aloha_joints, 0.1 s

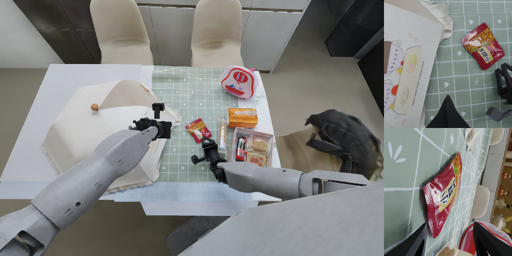R joints 5 -28 46 72 35 -36 -28, 453 -231 41, 90 -19 -39, 39 -5 92, 49. L joints 52 29 -90 -89 91 36 -29, 538 -63 223, 28 -37 -89, -60 -79 13, 0. Torso joints -42. Base. Head -32 64. Camera 181 19 964, 37 -23 -90, -53 -85 0
[0.905, 0.514, -1.568, -1.552, 1.585, 0.630, -0.510, 0.00, 0.079, -0.492, 0.795, 1.257, 0.612, -0.625, -0.488, 0.55, -0.042, 0.000, 0.000, 0.000, -0.554, 1.121]

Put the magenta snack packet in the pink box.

[0.907, 0.470, -1.571, -1.522, 1.559, 0.600, -0.504, 0.00, 0.080, -0.491, 0.792, 1.257, 0.612, -0.624, -0.488, 0.56, -0.042, 0.000, 0.000, 0.000, -0.554, 1.121]
